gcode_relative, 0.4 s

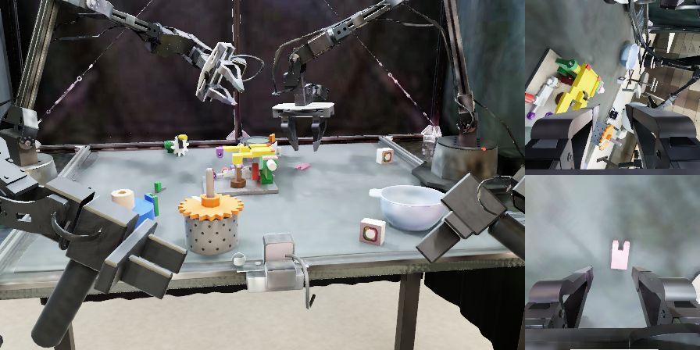R 187 -148 63, 1 -13 -99, 58 81 -10, 44. L 149 25 193, -70 -53 -48, -30 -39 87, 28. Camera -1022 106 369, 95 -11 -30, -12 -99 0

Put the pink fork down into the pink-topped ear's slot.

T1 G91 G1 X-4.4 Y6.6 Z-5.4 A0.4 B-5.1 C-3.7 S44.3
T2 G91 G1 X-0.1 Y-0.2 Z0.0 A0.0 B0.0 C0.0 S28.2
